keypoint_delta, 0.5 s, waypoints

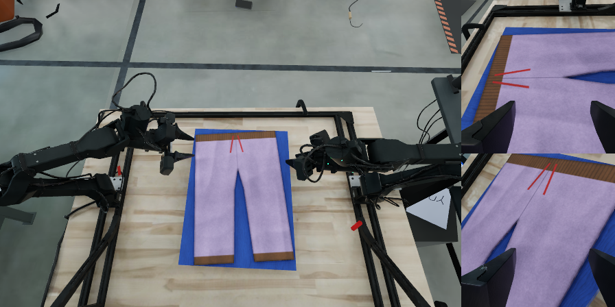R 184 708 322, -71 62 34, 68 48 55, 53. L -140 700 363, 87 48 8, 7 4 -100, 53. Camera 919, -2 90 44, 100 2 0

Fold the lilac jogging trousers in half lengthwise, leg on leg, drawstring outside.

R430502542601589533610545467 L558526606464546509469550477
